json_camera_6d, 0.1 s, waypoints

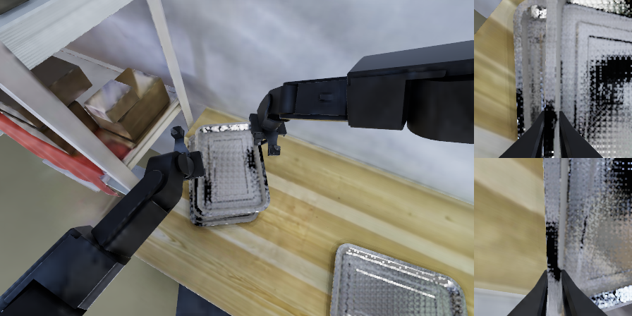R 68 -52 669, -24 50 83, -97 -5 -25, 15. L -118 28 625, 20 5 98, 96 -21 -19, 15. Base. Camera 647, -1 -50 -87
{"right": {"position": [0.068, -0.052, 0.669], "rotation": [0.086, 0.864, -0.496, -0.968, -0.045, -0.247], "gripper": 0.015}, "left": {"position": [-0.118, 0.028, 0.625], "rotation": [-0.194, -0.977, 0.091, 0.960, -0.208, -0.186], "gripper": 0.015}, "base": [0.000, 0.000, 0.000]}

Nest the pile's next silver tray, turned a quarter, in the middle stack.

{"right": {"position": [0.067, -0.052, 0.669], "rotation": [0.088, 0.865, -0.493, -0.967, -0.044, -0.250], "gripper": 0.000}, "left": {"position": [-0.118, 0.027, 0.626], "rotation": [-0.195, -0.977, 0.089, 0.960, -0.208, -0.186], "gripper": 0.000}, "base": [-0.004, -0.002, -0.029]}
